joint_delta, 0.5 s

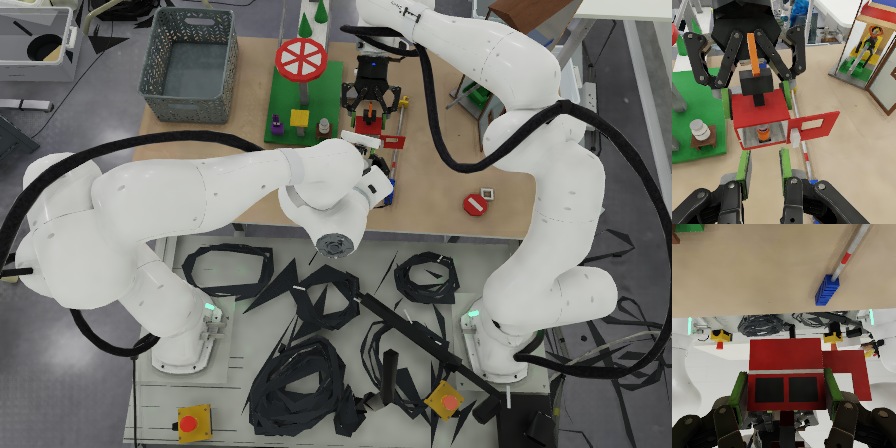R joints 6 42 35 -70 9 68 45, 419 -47 163, -74 3 -67, -4 -100 0, 63. L joints -43 -11 -23 -143 87 138 -123, 340 -39 178, 86 -18 -48, -21 -98 1, 26. Camera -239 24 1178, 37 0 -93, 3 -100 1

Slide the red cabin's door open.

R500500500500500500500460 L505485512484532530488500
